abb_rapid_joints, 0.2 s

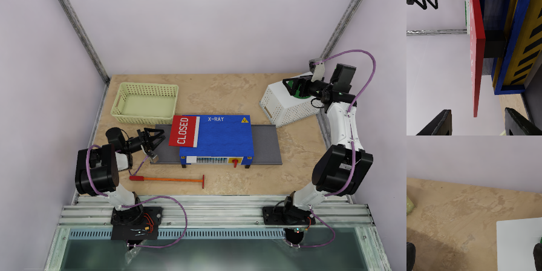R joints -18 92 82 -23 -45 -7, 459 -323 292, 78 50 -39, 41 -87 -28, 88. L joints 13 92 20 57 78 104, 300 210 138, 43 -90 -6, -2 5 -100, 39. Camera -166 25 949, 50 1 -87, 0 -100 -1
T_ROB_R: MoveAbsJ [-18.0,91.5,82.0,-23.1,-45.2,-6.7], vmax, fine, tool0;
T_ROB_R: g_MoveTo 88.4;
T_ROB_L: MoveAbsJ [13.3,91.8,20.5,57.4,78.2,103.8], vmax, fine, tool0;
T_ROB_L: g_MoveTo 38.8;

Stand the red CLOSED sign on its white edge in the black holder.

T_ROB_L: MoveAbsJ [8.7,93.2,20.9,62.0,72.3,99.6], vmax, fine, tool0;
T_ROB_L: g_MoveTo 38.2;
